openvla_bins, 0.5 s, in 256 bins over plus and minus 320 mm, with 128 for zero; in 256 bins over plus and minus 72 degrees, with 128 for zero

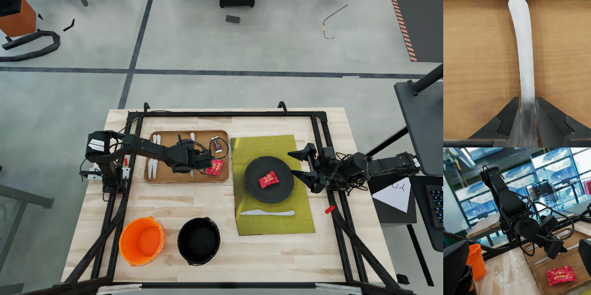R 241 52 728, -98 -20 -4, 10 -67 73, 80. L -135 26 981, 2 -24 97, 100 -1 -2, 11. Camera 919, -2 -44 -90

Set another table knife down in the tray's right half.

128 128 128 128 128 128 255 128 130 131 128 128 128 0
